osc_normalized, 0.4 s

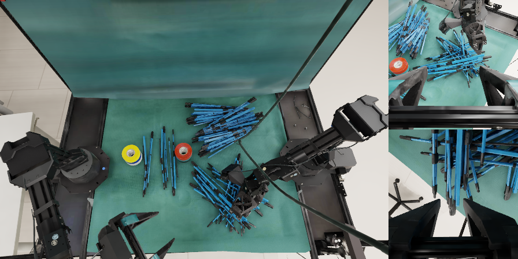R -206 -160 112, -39 15 -91, 56 -75 -36, 26. L -258 96 365, 49 -76 -43, -84 -54 1, 70. Camera -287 19 980, 43 -2 -90, -4 -100 0

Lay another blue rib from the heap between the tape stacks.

[-0.022, 0.012, -0.067, 0.000, 0.000, 0.000, 0.26, 0.000, 0.000, 0.000, 0.000, 0.000, 0.000, -1.00]
